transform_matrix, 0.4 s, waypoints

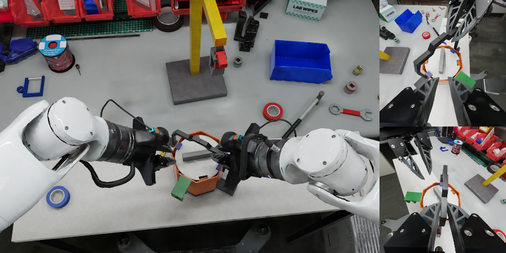R 366 -29 199, 40 53 -74, 85 -52 9, 9. L 370 73 180, 14 -57 -81, -98 -17 -5, 18. Camera 94 51 899, 44 -4 -90, -8 -100 0
right matrix: 0.343 0.848 0.404 0.366 0.666 -0.522 0.532 -0.029 0.662 0.087 -0.744 0.199; gripper: 0.009
left matrix: 0.109 -0.984 0.141 0.370 -0.804 -0.171 -0.569 0.073 0.584 -0.052 -0.810 0.180; gripper: 0.018

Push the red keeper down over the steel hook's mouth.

right matrix: 0.343 0.849 0.403 0.366 0.666 -0.522 0.533 -0.029 0.662 0.085 -0.744 0.199; gripper: 0.000
left matrix: -0.263 -0.860 0.438 0.383 -0.770 -0.087 -0.632 0.060 0.582 -0.503 -0.639 0.252; gripper: 0.017
